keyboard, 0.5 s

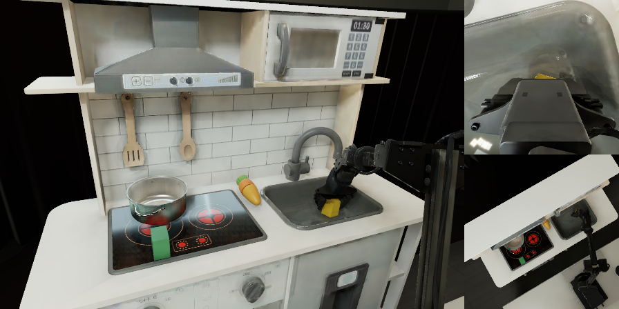R 253 388 630, -6 91 40, 99 1 12, 41. Camera 356, 1 39 92, 100 -3 0

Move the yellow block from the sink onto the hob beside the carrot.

> a13 r28 s13 q1 l1 x15
